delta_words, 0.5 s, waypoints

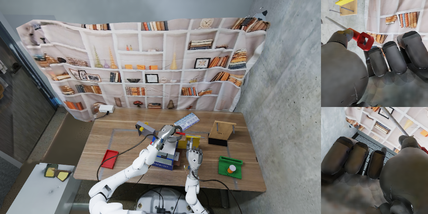R 186 972 529, 15 3 99, -30 95 2, 34, tips -56 -135 238, -54 -179 238, -21 -135 138, -1 -137 134, 13 -143 127. L 128 970 581, 76 61 22, -2 -32 95, 13, tips -59 154 214, -60 178 215, -33 154 123, -15 157 118, 1 164 112. Camera 1343, -1 77 64, 100 1 0

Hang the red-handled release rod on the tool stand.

R right 0 tipaway 0 close 1t500501500 L right 30 up 8 near 10 tipaway 2 cw 1 tipleft 1 close 13t500499501i500499500
